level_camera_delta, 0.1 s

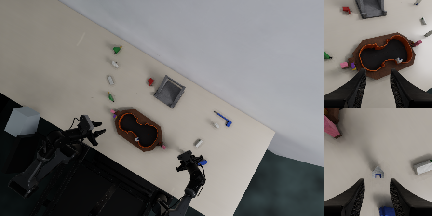R 137 1234 -189, -14 94 31, 90 -1 44, 38. L -319 1058 -13, 65 73 21, 54 -25 -80, 38. Camera 1314, -1 100 8, 100 1 0

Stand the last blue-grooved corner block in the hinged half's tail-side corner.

R501501499499500501501 L500503501500500500500
